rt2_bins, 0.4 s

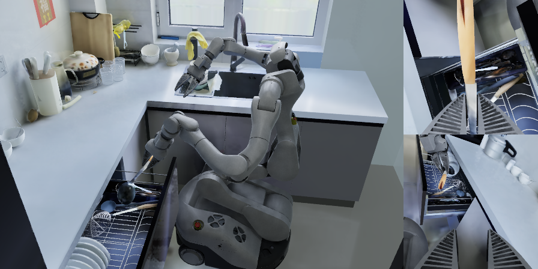R 358 -159 136, 44 68 -59, 89 -24 38, 52. L 383 297 -26, 50 -7 -86, -84 20 -50, 17. Base. Camera -248 1573 1109, 22 -79 -56, -96 -27 0

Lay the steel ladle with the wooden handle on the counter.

0 151 97 121 89 117 165 144 112 134 143 145 105 158 255 128 128 128
